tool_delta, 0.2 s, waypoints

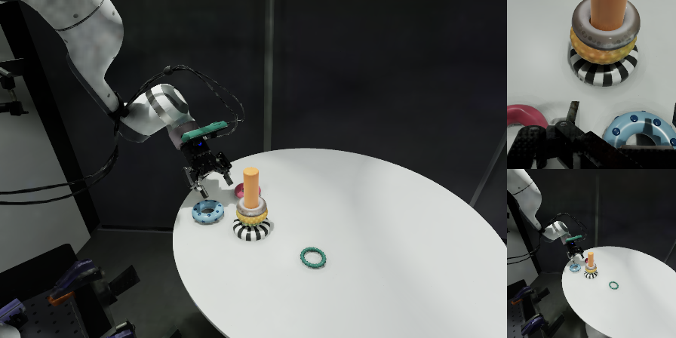R -110 429 633, 49 74 -46, -69 0 -73, 87. Camera 512, -1 49 87, 100 2 0

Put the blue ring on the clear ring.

R471511487500492500501
